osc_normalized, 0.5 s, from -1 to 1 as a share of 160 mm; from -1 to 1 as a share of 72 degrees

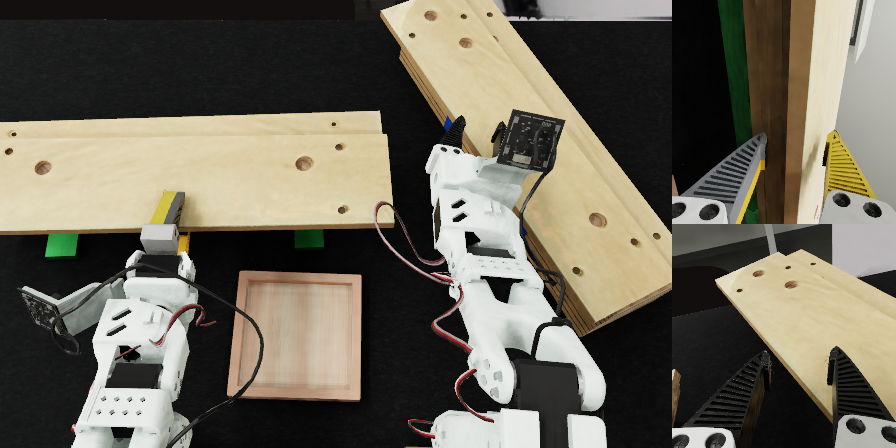R 295 -149 123, 96 -7 -28, -11 -99 -13, 26. L 210 114 105, 92 -1 -38, 38 -1 92, 29. Camera -13 -6 573, 43 -3 -90, 0 -100 3

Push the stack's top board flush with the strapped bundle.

[0.007, 0.003, 0.034, 0.002, 0.028, 0.012, 0.56, 0.000, 0.000, 0.001, 0.000, -0.003, 0.000, 0.48]
